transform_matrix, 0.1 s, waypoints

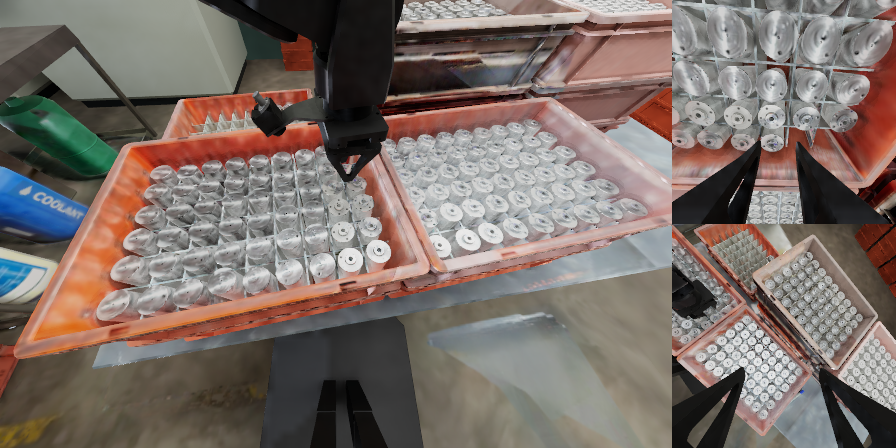R 532 -253 527, 45 33 -83, 81 -55 22, 84. L 442 9 234, 1 -1 -100, 98 21 1, 39. Base. Camera 218 25 444, 50 0 -87, 0 -100 0
right matrix: 0.382 0.807 0.450 0.532 0.769 -0.547 0.329 -0.253 0.512 0.221 -0.830 0.527; gripper: 0.084
left matrix: -0.212 0.977 0.009 0.442 0.977 0.212 -0.006 0.009 -0.008 0.008 -1.000 0.234; gripper: 0.039
base: 0.000 0.000 0.000

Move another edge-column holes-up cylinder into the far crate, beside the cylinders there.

right matrix: 0.389 0.802 0.453 0.532 0.765 -0.555 0.327 -0.253 0.513 0.220 -0.830 0.526; gripper: 0.085
left matrix: -0.209 0.978 0.012 0.447 0.978 0.209 -0.006 0.009 -0.009 0.010 -1.000 0.227
base: -0.001 0.000 0.000
